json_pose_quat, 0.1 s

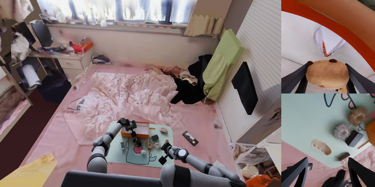R 343 -208 133, 39 16 -91, 53 77 37, 60. L 581 95 22, 29 0 -96, -41 90 -13, 52. Camera -122 -30 1197, 71 4 -71, 7 -100 2
{"right": {"position": [0.343, -0.208, 0.133], "rotation": [0.161, 0.311, 0.926, 0.143], "gripper": 0.060}, "left": {"position": [0.581, 0.095, 0.022], "rotation": [0.143, -0.220, 0.964, -0.034], "gripper": 0.052}}

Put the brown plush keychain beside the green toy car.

{"right": {"position": [0.345, -0.210, 0.134], "rotation": [0.156, 0.315, 0.925, 0.143], "gripper": 0.062}, "left": {"rotation": [0.143, -0.220, 0.964, -0.033], "gripper": 0.046}}
